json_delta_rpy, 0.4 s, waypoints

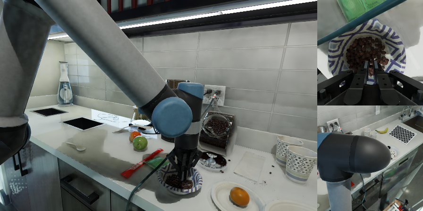R 448 -306 47, 0 0 -100, 81 -59 0, 8. Camera 4 -458 378, 84 49 -21, 51 -86 4

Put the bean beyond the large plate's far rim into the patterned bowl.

{"arm": {"position": {"x": 0.2, "y": -0.2, "z": -0.1}, "rotation": {"roll": 0.0, "pitch": -0.1, "yaw": -0.7}, "grip": 0.24}}
